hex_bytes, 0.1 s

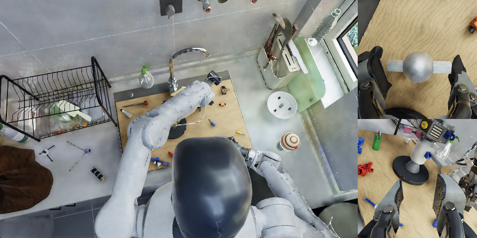R 142 1074 258, -91 1 40, 36 -45 82, 40. L 119 1173 514, 17 92 35, 76 10 -65, 79. Camera 1243, -1 95 32, 100 1 0

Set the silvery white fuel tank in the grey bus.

800800800800800800CD47E781678F7C986E831B09
